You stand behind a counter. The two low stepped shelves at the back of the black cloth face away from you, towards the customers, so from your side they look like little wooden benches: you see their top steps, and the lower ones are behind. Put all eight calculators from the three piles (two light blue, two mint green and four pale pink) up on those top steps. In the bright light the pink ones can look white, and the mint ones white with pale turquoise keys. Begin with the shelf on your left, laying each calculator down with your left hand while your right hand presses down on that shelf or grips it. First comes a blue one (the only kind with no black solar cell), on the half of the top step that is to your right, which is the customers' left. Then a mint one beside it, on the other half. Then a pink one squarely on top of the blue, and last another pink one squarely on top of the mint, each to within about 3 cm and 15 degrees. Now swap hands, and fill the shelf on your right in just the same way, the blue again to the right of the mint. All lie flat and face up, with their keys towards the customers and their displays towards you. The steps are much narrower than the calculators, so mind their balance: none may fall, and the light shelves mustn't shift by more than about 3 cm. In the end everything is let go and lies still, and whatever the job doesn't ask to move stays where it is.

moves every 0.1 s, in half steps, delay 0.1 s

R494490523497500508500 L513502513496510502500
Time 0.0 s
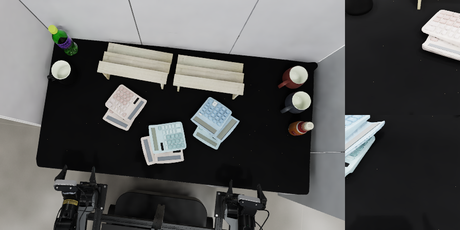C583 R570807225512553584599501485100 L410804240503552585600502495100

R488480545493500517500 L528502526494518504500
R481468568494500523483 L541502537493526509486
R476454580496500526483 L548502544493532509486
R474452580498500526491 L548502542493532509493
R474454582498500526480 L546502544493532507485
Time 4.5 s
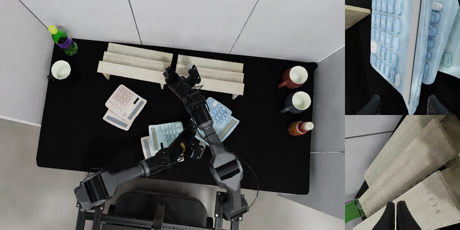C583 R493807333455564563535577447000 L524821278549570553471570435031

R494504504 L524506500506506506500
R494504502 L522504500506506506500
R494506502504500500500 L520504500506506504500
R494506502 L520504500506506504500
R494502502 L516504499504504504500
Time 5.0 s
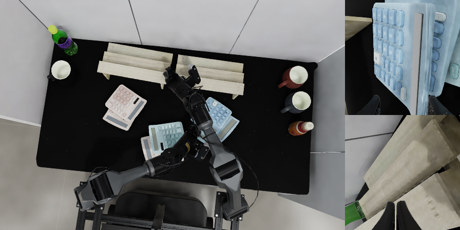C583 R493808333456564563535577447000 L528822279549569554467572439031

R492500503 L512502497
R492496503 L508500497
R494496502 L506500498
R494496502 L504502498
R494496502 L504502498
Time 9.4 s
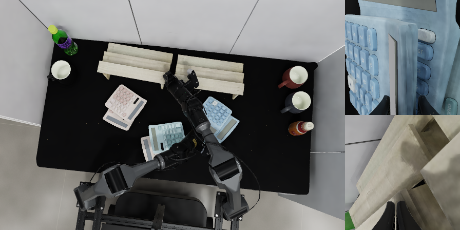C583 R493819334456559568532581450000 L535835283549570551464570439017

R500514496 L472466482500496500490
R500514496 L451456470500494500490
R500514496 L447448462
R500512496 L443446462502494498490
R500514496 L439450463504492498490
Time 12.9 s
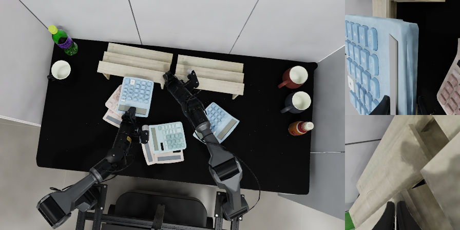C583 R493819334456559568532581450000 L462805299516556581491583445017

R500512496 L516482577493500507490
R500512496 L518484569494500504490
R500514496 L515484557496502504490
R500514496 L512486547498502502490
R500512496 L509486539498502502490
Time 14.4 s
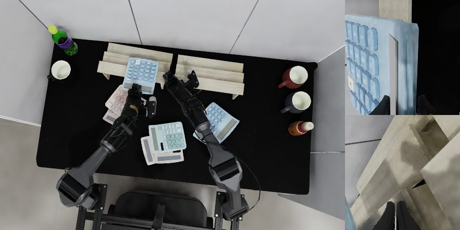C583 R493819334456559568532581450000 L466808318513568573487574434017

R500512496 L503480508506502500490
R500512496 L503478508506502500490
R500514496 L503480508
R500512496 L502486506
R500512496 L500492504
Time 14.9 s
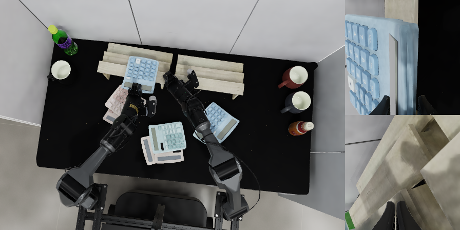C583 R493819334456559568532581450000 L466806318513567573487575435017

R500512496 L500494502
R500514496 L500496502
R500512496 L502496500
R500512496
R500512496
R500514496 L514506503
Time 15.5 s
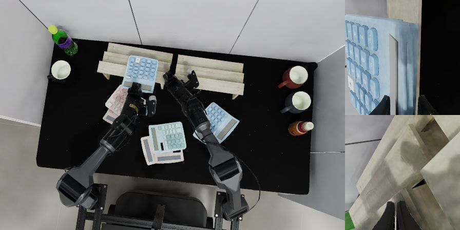C583 R493819334456559568532581450000 L466805319513566574487575435017

R500512496 L525512506
R500512496 L525514506
R500514496 L520524502498500496490
R500512496 L514528499
R500512496 L510528499
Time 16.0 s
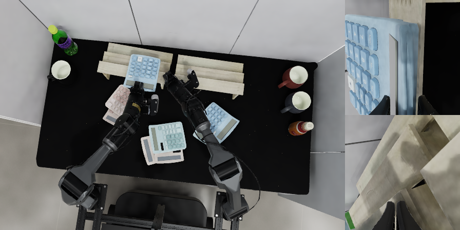C583 R493819334456559568532581450000 L468806320513565575487576436017

R500514496 L506530498
R500514496 L504532498498500498490
R500512496 L504534496
R500512496 L502532496
R500514496 L500528496
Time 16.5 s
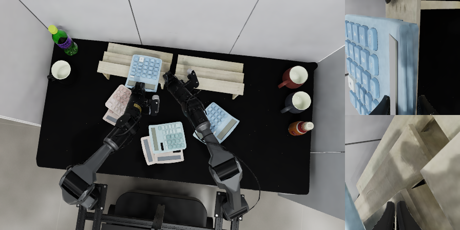C583 R493819334456559568532581450000 L469810321515564575488577437017

R500512496 L500524498
R500512496 L500520498
R500514496 L500518496
R500512496 L498518496496498498514
R500512496 L498516496496498500514
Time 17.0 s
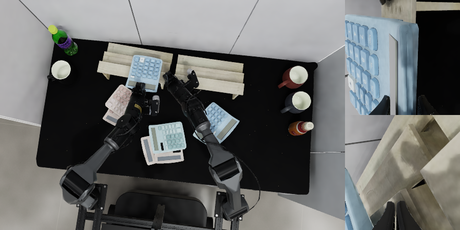C583 R493819334456559568532581450000 L470811321515564575489577437018

R500514496 L498514496496500500511
R500512496 L498512496
R500512496 L498512498
R500514496 L498508498
R500512496 L498508498
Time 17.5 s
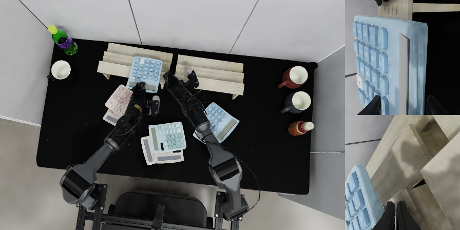C583 R493819334456559568532581450000 L470812320516564575489577437029

R500512496 L500506498
R500514496 L500504498
R500512496
R500512496
R500512496
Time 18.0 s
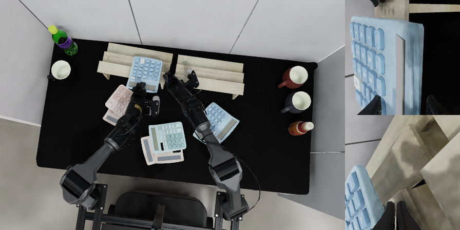C583 R493819334456559568532581450000 L470812320516565574488576436029

R500514496
R500512496
R500512496 L495492488
R500514496 L494482476
R500512496 L489464459496494496500
R500512496 L489446443493490491500
R500514496 L495452442486482481500
R500514496 L498468448480478476500
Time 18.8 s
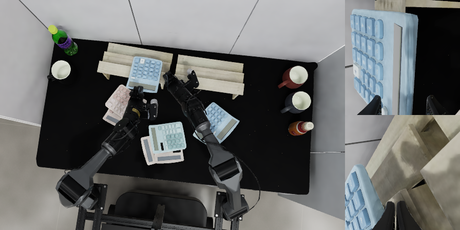C583 R493819334456559568532581450000 L468807313514568572494573432029

R500512496 L500484456474474472500
R500514496 L505488459474472470500
R500512496 L507492461473472468500
R500512496 L507496463471472468500
R500512496 L507498463471472468500
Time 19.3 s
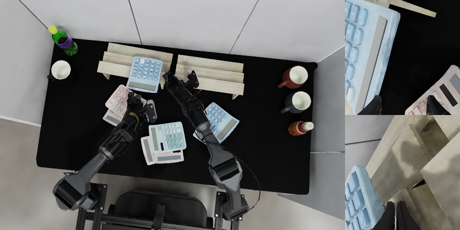C583 R493819334456559568532581450000 L467808306514578561517559421029

R500512496 L503500466471470468500
R500512496 L501502468472470470500
R500512496 L501502468472470470500
R500512496 L503500468472470470500
R500514496 L503500468472470470500
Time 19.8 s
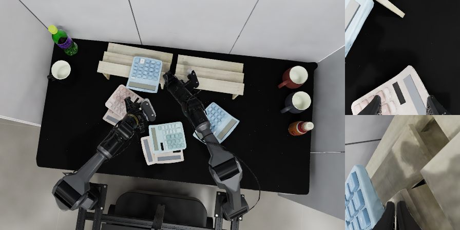C583 R493819334456559568532581450000 L468812298519587545545533417029

R500514496 L505500467472468470500
R500512496 L505502467472468472500
R500512496 L503504468472470472500
R500512496 L503508466470470472500
R500512496 L503508464470470472500
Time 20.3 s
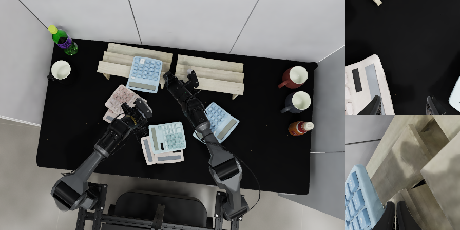C583 R493819334456559568532581450000 L469814292527591533563509423029

R500512496 L503508464470470472500
R500514496 L503508464470470474500
R500514496 L505508465468470474500
R500512496 L505508465468470474500
R500512496 L505508465468470472500
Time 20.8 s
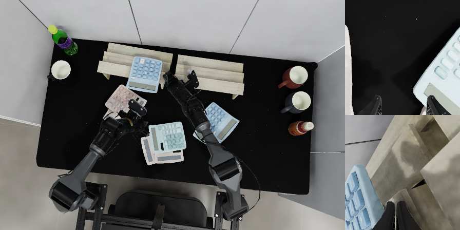C583 R493819334456559568532581450000 L470819284538591518578479441029

R500514496 L505508465470472474500
R500512496 L507508465470472474500
R500512496 L507506467470470474500
R500512496 L508506469470470474500
R500512496 L510506471470470472500
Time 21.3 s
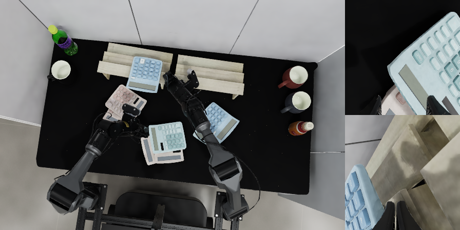C583 R493819334456559568532581450000 L470822278549587507582457463029

R500514496 L510504473470470472500
R500512496 L510504473470470474500
R500512496 L510504475472470476500
R500512496 L507500483483478483500
R500514496 L507498487485482485500
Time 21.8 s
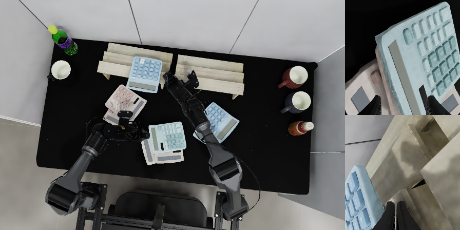C583 R493819334456559568532581450000 L472825271562579499578439491029

R500512496 L505498488487482485500
R500512496 L505500488485482485500
R500514496 L503498490489486487500
R500514496 L505498492489486489500
R500512496 L505498490489486489500
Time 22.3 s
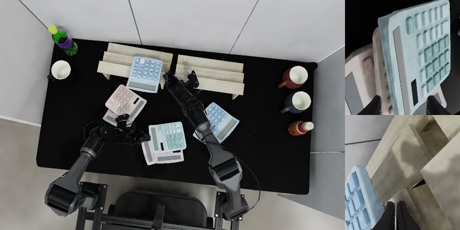C583 R493819334456559568532581450000 L472827268568573498573432508029

R500514496 L505498488489486487500
R500514496 L502496494493490491500
R500512496 L502494498498496494500
R500514496 L502492500
R500512496 L500492500
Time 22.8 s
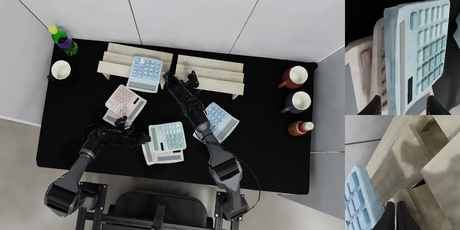C583 R493819334456559568532581450000 L473828267572569498568429518029

R500512496 L500492500
R500514496 L502492500
R500514496 L502492498
R500512496 L502494498
R500512496 L502496498
R500514496
R500512496
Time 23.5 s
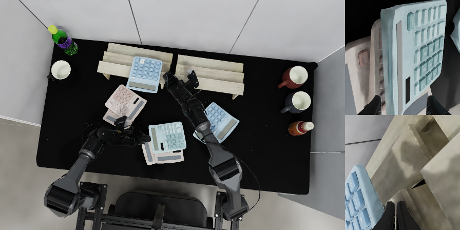C583 R493819334456559568532581450000 L473827267572569499568429518029

R500512496
R500514496 L512518503500500502500
R500514496 L520532504
R500512496 L525542506500498504500
R500512496 L520542504
R500512496 L518538503498496506500
R500512496 L516534501496496506500
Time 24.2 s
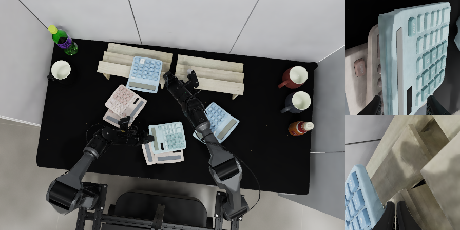C583 R493819334456559568532581450000 L477831268572569500568429517029

R500512496 L514530499496496506500
R500514496 L510528499496496506500
R500512496 L510528499496496504500
R500512496 L508528499
R500512496 L506524500
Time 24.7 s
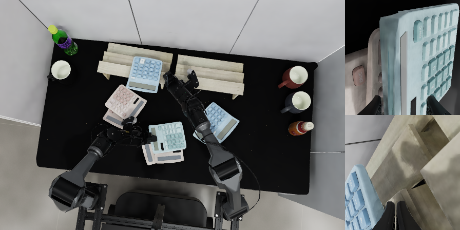C583 R493819334456559568532581450000 L479835268571571500569430519029

R500512496 L502520498
R500512496 L498518498
R500512496 L498518498498500504471
R500512496 L498516498498500504471
R500512496 L498514498500500502486
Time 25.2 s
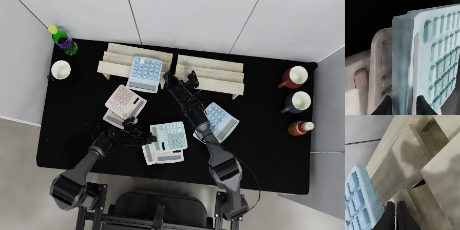C583 R493819334456559568532581450000 L480836267571571500569431519013

R500512496 L498514498500500502488
R500512496 L498514498498500502488
R500514496 L498512500498500504488
R500512496 L498510500
R500514496 L498510498
R500514496 L498510498
R500512496 L498508498
R500512496 L498508498
R500512496 L498508498
R500512496 L498508498
R500514496 L498508498
R500514496 L496496498
R500512496 L496484498498498502490
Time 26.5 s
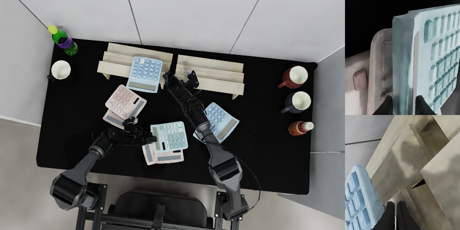C583 R493819334456559568532581450000 L480836268571570500569430519013

R500512496 L478448502500488498490
R500512496 L460412507504478494490
R500512496 L441386509505470492490
R500512496 L433370509507466489490
R500514496 L424374508509464489490
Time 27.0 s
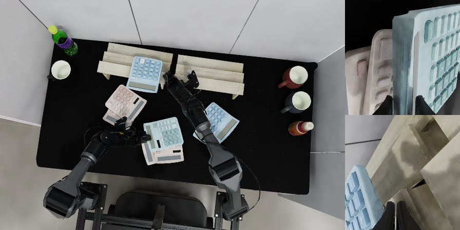C583 R493819334456559568532581450000 L471823269570570511566430527013

R500514496 L418376509511462491490
R500512496 L419380515513462493490
R500512496 L417380521513460493490
R500514496 L422390528514460495490
R500514496 L424398532514460495490
